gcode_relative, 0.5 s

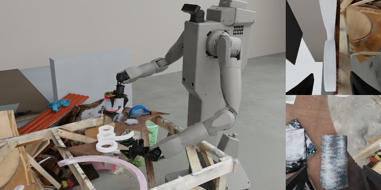R 548 -256 92, 26 41 -87, 86 -52 1, 80. L 645 161 7, 73 -69 -1, -1 1 -100, 52. Camera 1049 1638 892, -32 -88 -34, -94 34 0

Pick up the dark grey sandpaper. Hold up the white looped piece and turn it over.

T1 G91 G1 X5.0 Y9.7 Z-57.2 A-1.4 B-0.1 C0.0 S80.8
T2 G91 G1 X29.6 Y-27.1 Z6.1 A0.0 B0.0 C0.0 S51.9
